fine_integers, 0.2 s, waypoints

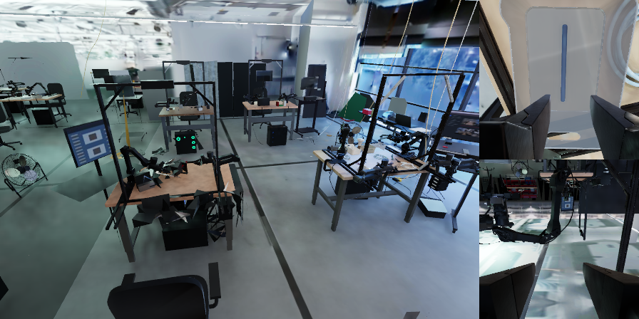R 1 -165 274, 2 100 3, -100 2 0, 49. L 265 308 150, 0 0 -100, -96 29 0, 30. Camera -2344 2147 1279, 89 -16 -43, -17 -99 0
136,-16539,27419,-11713,11957,12094,4939,26492,30804,15048,-18704,25190,0,2967

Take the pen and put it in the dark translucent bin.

done
